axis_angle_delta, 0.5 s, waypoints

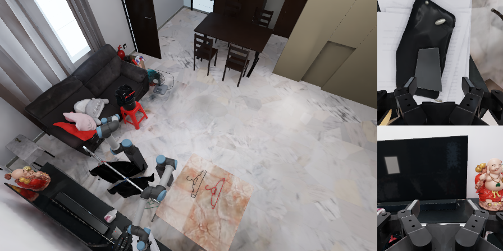R 153 -621 984, 100 -4 -6, -5 -100 -5, 72. L 845 540 717, 1 3 -100, -82 57 0, 72. Camera 608 923 3115, -47 -23 -85, -44 90 0

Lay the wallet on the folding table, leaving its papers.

right rotation: 0.88 -0.42 0.20 0.1; gripper: 7.2
left position: 1.1 -3.1 -1.2; rotation: -0.30 0.12 -0.95 4.9; gripper: 7.2
